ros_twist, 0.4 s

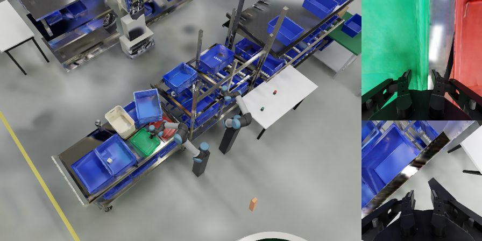R 331 -302 832, 2 -2 -100, -66 -75 0, 38. L 598 665 546, 1 0 -100, 15 -99 0, 44. Camera -705 1328 3835, 34 -30 -89, -65 -76 1

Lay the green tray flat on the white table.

right_twist: {linear: {x: 0.000, y: 0.000, z: 0.000}, angular: {x: 0.00, y: 0.00, z: 0.00}}
right_gripper: {position: 0.038}
left_twist: {linear: {x: 0.001, y: 0.000, z: -0.001}, angular: {x: 0.01, y: 0.01, z: 0.00}}
left_gripper: {position: 0.027}
